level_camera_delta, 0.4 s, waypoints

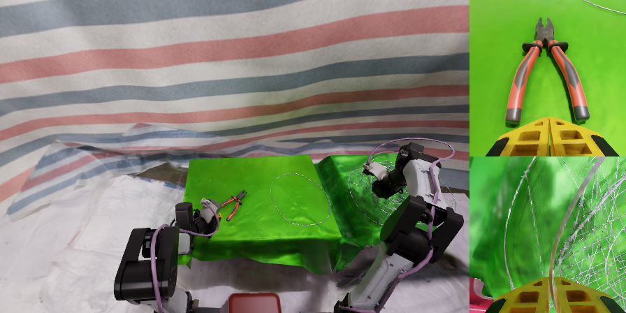R 550 681 445, 10 97 23, 88 -20 44, 3. L -77 769 395, 59 50 64, 74 -1 -67, 0. Camera 790, -1 73 68, 100 1 0

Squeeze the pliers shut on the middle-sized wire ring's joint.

R540520445473484504497 L500499501501500501500
